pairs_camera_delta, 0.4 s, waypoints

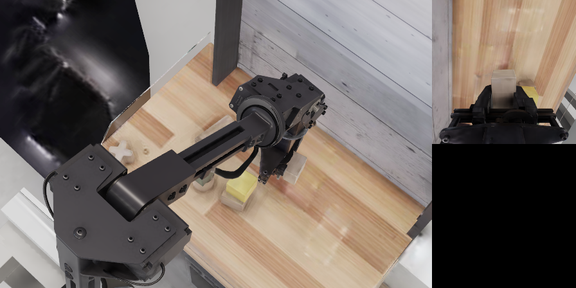R 77 17 862, -1 41 91, -51 79 -35, 28. Camera 877, 0 -40 -92

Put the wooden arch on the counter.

position x=+20 y=+12 z=+35 rotation rx=+0.2 ry=+0.4 rz=+0.1 grip=-28
